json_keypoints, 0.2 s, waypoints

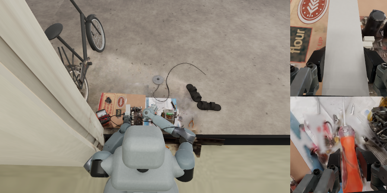R 560 -104 82, 41 -24 -88, -55 -83 -4, 26. L 555 158 71, 78 6 -63, 7 -100 0, 45. Camera -119 9 1451, 54 -1 -84, 2 -100 3
{"right": {"points": [510.3, -75.7, 187.3, 572.4, -85.0, 82.5, 546.8, -123.3, 80.9]}, "left": {"points": [462.3, 151.4, 146.6, 557.8, 126.2, 71.2, 553.0, 190.7, 71.2]}}

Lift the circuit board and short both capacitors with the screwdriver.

{"right": {"points": [510.2, -76.0, 187.2, 565.2, -96.0, 82.0, 554.1, -112.7, 81.3]}, "left": {"points": [462.3, 151.4, 146.6, 556.1, 148.5, 71.2, 554.6, 168.5, 71.2]}}
